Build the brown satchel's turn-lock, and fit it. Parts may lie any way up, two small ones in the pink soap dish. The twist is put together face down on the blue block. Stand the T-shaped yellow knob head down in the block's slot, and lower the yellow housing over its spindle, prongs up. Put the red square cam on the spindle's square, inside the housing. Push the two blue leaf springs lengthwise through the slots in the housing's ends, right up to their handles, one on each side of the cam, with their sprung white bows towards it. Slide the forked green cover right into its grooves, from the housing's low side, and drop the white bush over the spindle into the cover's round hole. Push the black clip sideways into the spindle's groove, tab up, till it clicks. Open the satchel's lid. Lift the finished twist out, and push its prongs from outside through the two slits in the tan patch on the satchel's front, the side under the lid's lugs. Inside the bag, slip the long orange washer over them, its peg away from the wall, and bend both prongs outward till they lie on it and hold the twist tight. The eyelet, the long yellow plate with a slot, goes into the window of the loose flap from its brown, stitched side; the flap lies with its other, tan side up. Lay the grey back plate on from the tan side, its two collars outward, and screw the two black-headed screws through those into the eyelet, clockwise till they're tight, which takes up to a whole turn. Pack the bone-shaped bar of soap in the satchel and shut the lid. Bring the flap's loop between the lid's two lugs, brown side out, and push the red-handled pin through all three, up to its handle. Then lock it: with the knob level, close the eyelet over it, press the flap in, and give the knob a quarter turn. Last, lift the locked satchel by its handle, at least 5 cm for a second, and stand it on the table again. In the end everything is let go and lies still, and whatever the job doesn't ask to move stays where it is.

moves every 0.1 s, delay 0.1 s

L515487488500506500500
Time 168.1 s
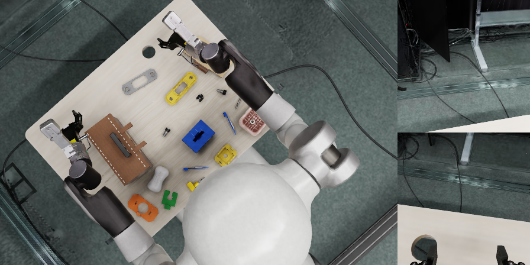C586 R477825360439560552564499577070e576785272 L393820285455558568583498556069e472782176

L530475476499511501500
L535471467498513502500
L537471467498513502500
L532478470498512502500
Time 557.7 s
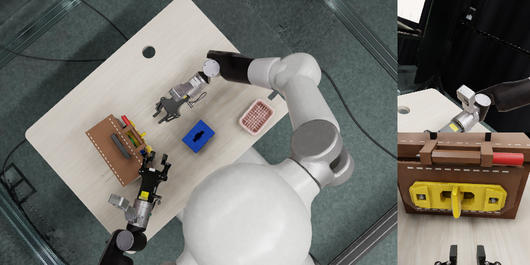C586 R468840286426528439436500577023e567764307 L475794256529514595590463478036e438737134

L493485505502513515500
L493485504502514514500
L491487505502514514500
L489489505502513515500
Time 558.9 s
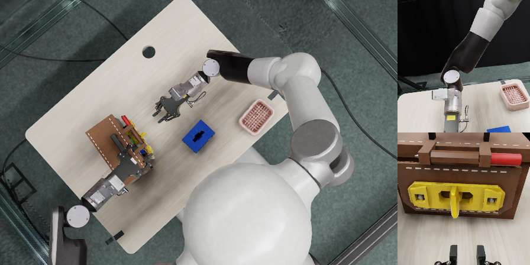C586 R468840286426528439436500577023e567764307 L466783259562542566566516427036e431731141

L490495506501513514500
L491495506501514514500
L491496506501514514500
L491497507501514514500
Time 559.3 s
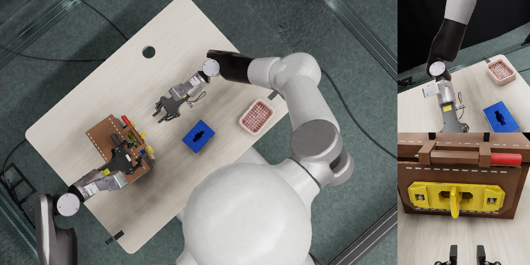C586 R468840286426528439436500577023e567764307 L462783260564555553546528415036e428733147

L491498506501514514500
L492499506501514514500
L492500505501514514500
L492501505501514514500
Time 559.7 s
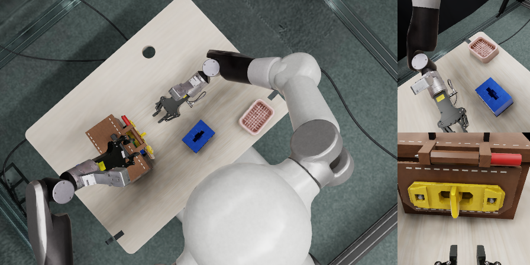C586 R468840286426528439436500577023e567764307 L458783261561568540521535409036e425735156

L492502505500514514500
L492503505500514513500e491489524
L493503506500515513500e491485523
L490504505500515514500
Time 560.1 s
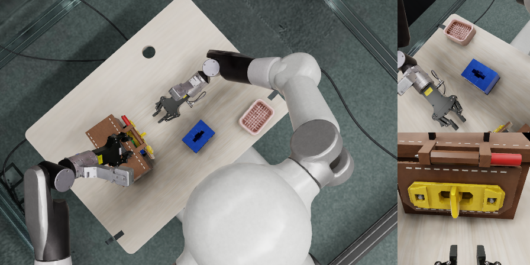C586 R468840286426528439436500577023e567764307 L454785262553580528496536407036e422734164

L491505505500515514500
L491507505499515514500
L491507505499515513500e493478523
L490507505499515513500
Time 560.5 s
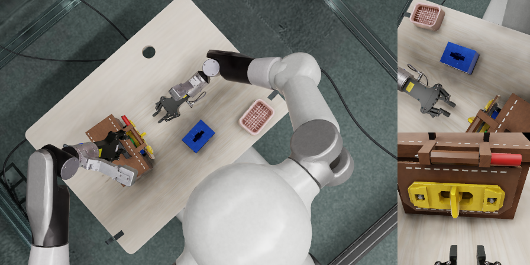C586 R468840286426528439436500577023e567764307 L450788263541589517469531410036e420729173

L489508504499515514500
L491509504499516513500
L490509505498516513500
L490510505498515513500e500484522
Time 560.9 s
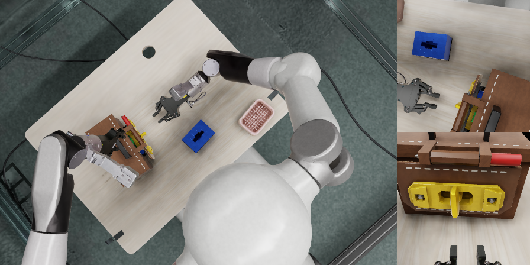C586 R468840286426528439436500577023e567764307 L445792264526596508446522419036e419723181

L491509505499514512500
L493508503499512510500
L495507503499510508500
L498504502499506504500e500482510
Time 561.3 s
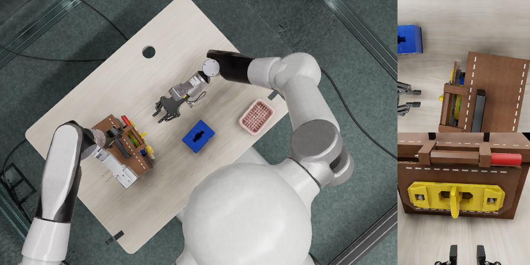C586 R468840286426528439436500577023e567764307 L441795265512599503429510430036e419719187

L498503502499505504500e500477510
L493502502499506507500
L495504502499508507500
L497506502499508506500
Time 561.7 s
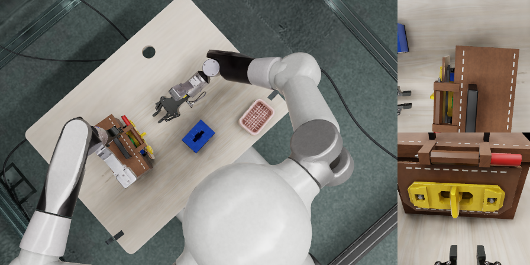C586 R468840286426528439436500577023e567764307 L439797266504600501423504436036e419713191

L499504501500506504500e502482509
L501502500e502482506
L498498500
hold
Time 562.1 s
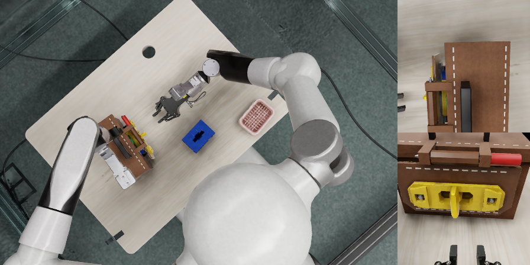C586 R468840286426528439436500577023e567764307 L438798266500600500419500441036e420709194

L502501501
hold
hold
hold
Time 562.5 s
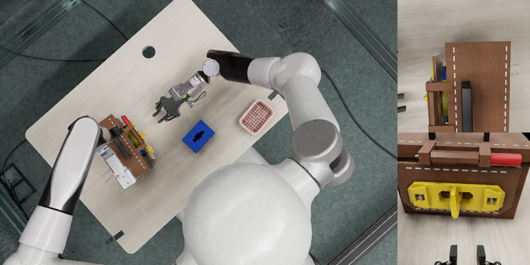C586 R468840286426528439436500577023e567764307 L439798266500600500419500441036e420710194

hold
L506511492
L510519485
L510518484
L507516488e500492501
L506515491e501490504
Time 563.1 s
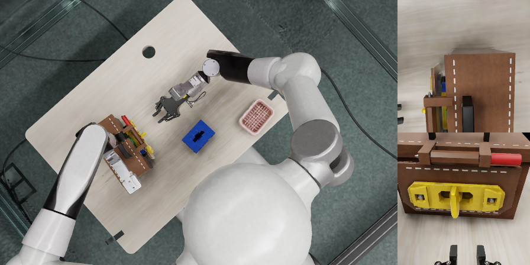C586 R468840286426528439436500577023e567764307 L442804262500600501419501441036e419711192

L502512492
L503509494
L503507495
L502506497e501496504
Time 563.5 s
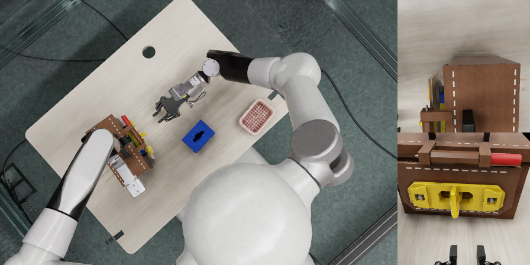C586 R468840286426528439436500577023e567764307 L443808260500600501419500441036e419709193

L500507499e502495506
L499506500
L499507500
L500508500
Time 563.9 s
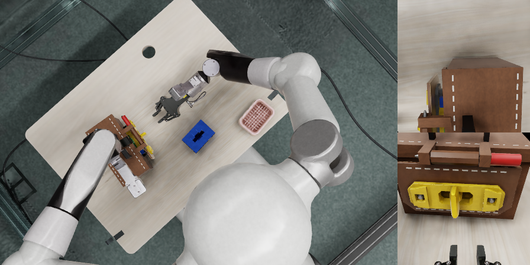C586 R468840286426528439436500577023e567764307 L444811259500600501419500441036e420709194

L501506499
L500503499499499500464
L500501500499500500463
L500500500500500500476
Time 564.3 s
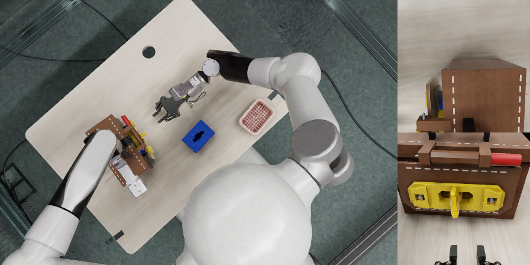C586 R468840286426528439436500577023e567764307 L444813259500600500419500441020e420710194

L500500499500500500485
L500500499500500500485
L500500499500500500485
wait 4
L500497500
L500493500
L500487500
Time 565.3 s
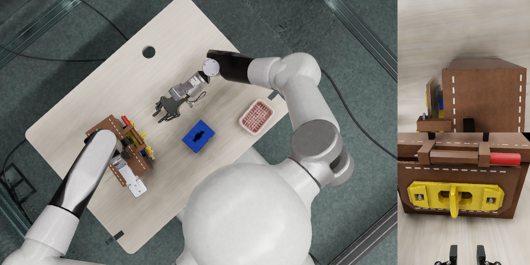C586 R468840286426528439436500577023e567764307 L444813259500600500419500441016e420709194

L498483502
L498478504
L498473506
L498471506e502477498
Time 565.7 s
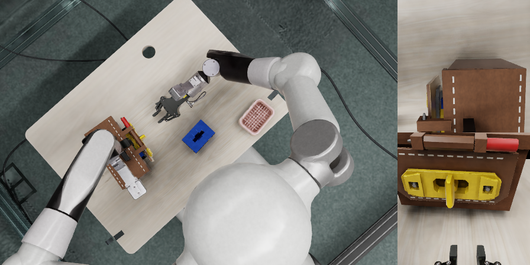C586 R468840286426528439436500577023e567764307 L444807258500600498419499441016e420706193

L498471506e503475499
L497472505
L498472505
L498482505
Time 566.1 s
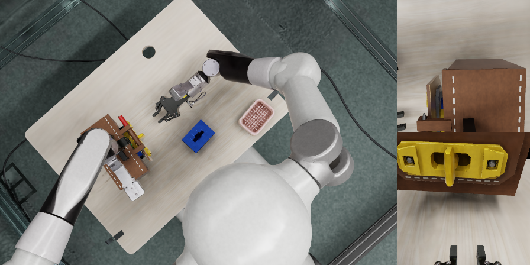C586 R468840286426528439436500577023e567764307 L444798258500600498419499441016e420699192

L498490506e502491500
L499495504e502494501
L499496504
L500496504
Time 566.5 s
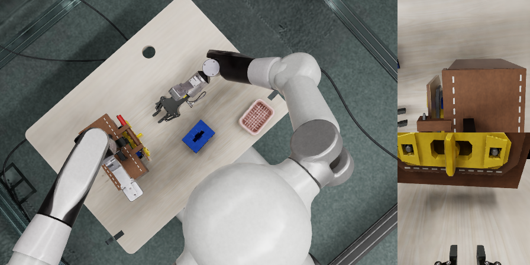C586 R468840286426528439436500577023e567764307 L444795258500600499419500441016e421697191

L499496504
L499496504
L499496504
L499497504
L499497504
L500497504
L500497504
L499497504
L499497504
L499497503
L500497503
L500497503
L500497503
L499497503
L500497503
L500498503
L500499502
L500499502
L500498502
L500498502
L500499502
L500499502
L500498502
L500498502
L500499502
L500499502
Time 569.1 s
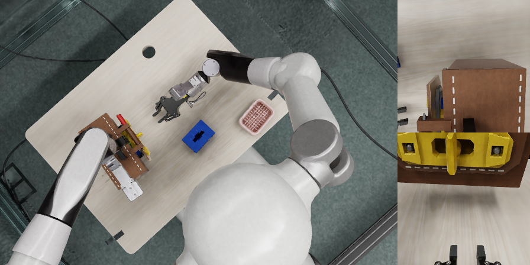C586 R468840286426528439436500577023e567764307 L444794259500600499419500441016e421696191

L500498502
L500498502
L500499502
L500499502
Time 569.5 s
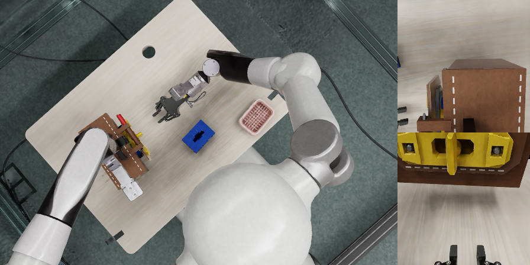C586 R468840286426528439436500577023e567764307 L444794259500600499419500441016e421696191

L500498502
L500498502
L500499502
L500499502
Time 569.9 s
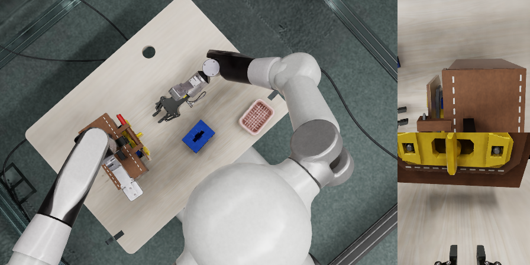C586 R468840286426528439436500577023e567764307 L444794259500600499419500441016e421696191

L500498502
L500498502
L500499502
L500509502
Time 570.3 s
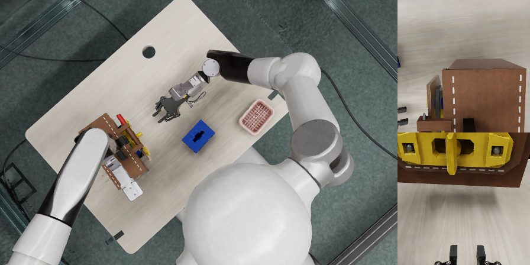C586 R468840286426528439436500577023e567764307 L444794259500600499419500441016e421697192

L500519502
L500525501
L501525500
L501516500
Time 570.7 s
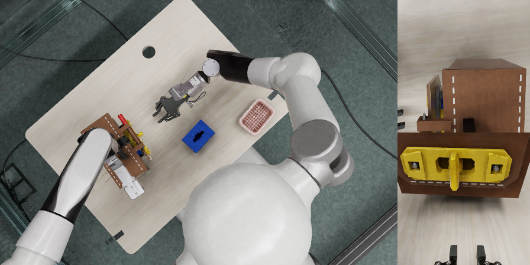C586 R468840286426528439436500577023e567764307 L444801259500600500419500441016e421700193

L501513500
L500513501e501503506
L500514501
L500510500
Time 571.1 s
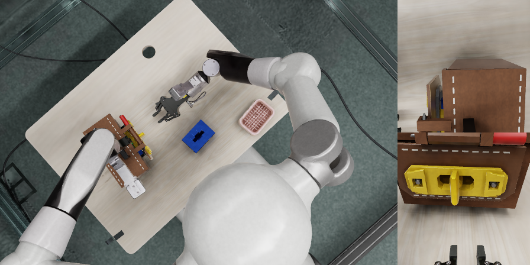C586 R468840286426528439436500577023e567764307 L444807259500600500419500441016e421702195

L500508501
L500508501
L500508501
L500508501
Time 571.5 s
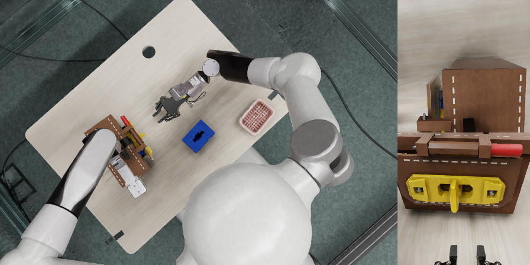C586 R468840286426528439436500577023e567764307 L444810259500600500419500441016e421704196

L500508501
L501506501
L502504500500500499521
L502503500500500499521
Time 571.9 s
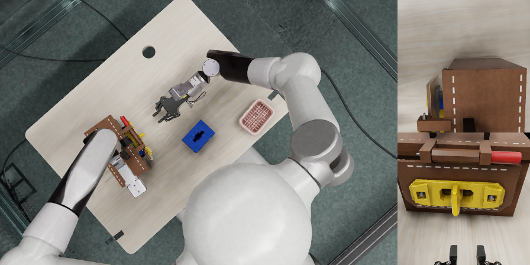C586 R468840286426528439436500577023e567764307 L443812259499600500419500441017e421705197

L501502499500500500517
L501502498
L501502498
L501502498
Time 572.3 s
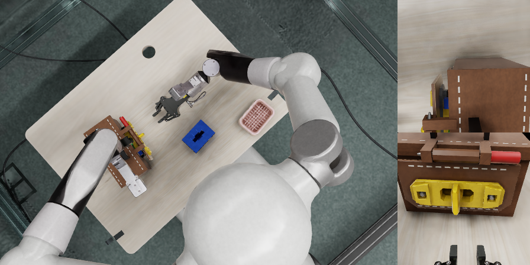C586 R468840286426528439436500577023e567764307 L444812260500600501419500441035e421705197

L500502498
L500502499
L500502499
L500502498
L501502498
L501502498
L501502498
L500502498
L500502498
L500502499
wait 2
L500489499
L500477499
L499470501
L499470501
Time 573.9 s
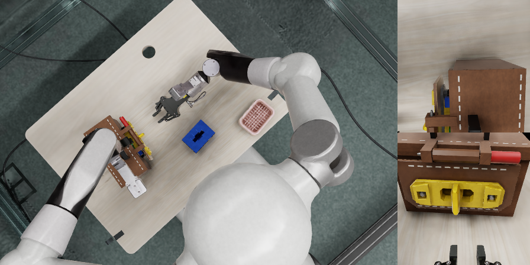C586 R468840286426528439436500577023e567764307 L444807259500600500419500441035e421702196

L499470501
L499469501
L498481501
L498493501
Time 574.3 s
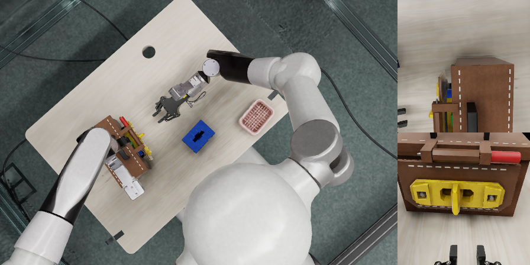C586 R468840286426528439436500577023e567764307 L444796259500600500419500441035e421697193

hold
hold
hold
hold
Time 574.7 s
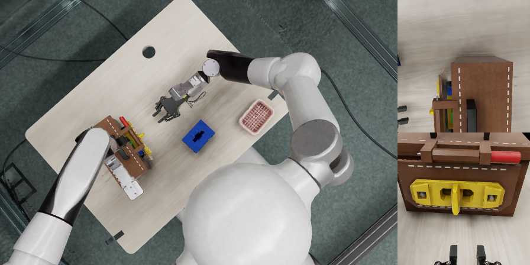C586 R468840286426528439436500577023e567764307 L444796259500600500419500441035e421696192

hold
hold
hold
hold
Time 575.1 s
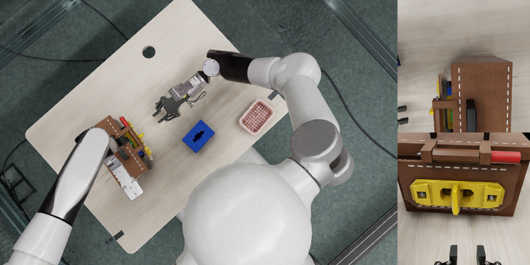C586 R468840286426528439436500577023e567764307 L444795259500600500419500441035e421696192

hold
hold
hold
hold
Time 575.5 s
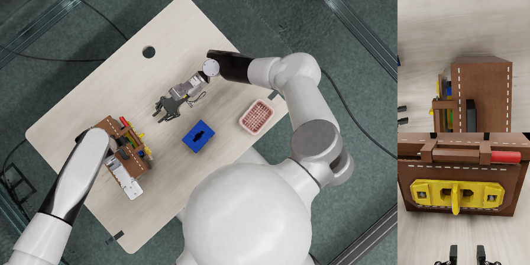C586 R468840286426528439436500577023e567764307 L444795259500600500419500441035e421696192

done
